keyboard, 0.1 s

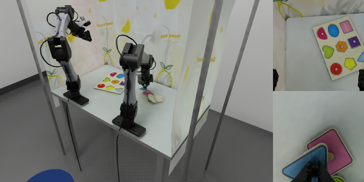R 58 722 1173, 0 95 32, 100 -1 3, 10. L -344 430 1323, 44 76 48, 73 0 -68, 93. Camera 787, 0 54 84, 100 0 0

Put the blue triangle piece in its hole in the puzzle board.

R> a12 w2 e2 x10
